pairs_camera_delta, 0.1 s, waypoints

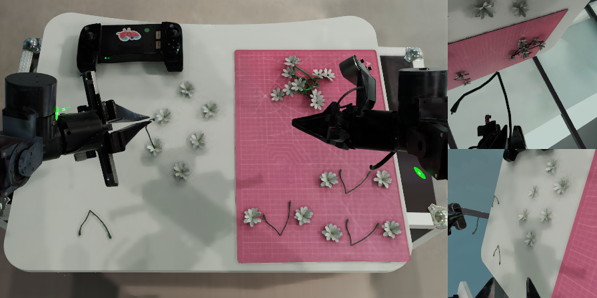R 122 -37 754, -83 -9 55, 54 12 83, 22. L -125 -43 758, 72 -18 67, -20 -98 -5, 3. Camera 845, 1 -42 -91

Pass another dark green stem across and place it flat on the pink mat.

R: position x=-60 y=-22 z=-24 rotation rx=+1.4 ry=-11.0 rz=+1.9 grip=-1 | L: position x=+61 y=-30 z=-40 rotation rx=+16.2 ry=+22.3 rz=+1.6 grip=-3
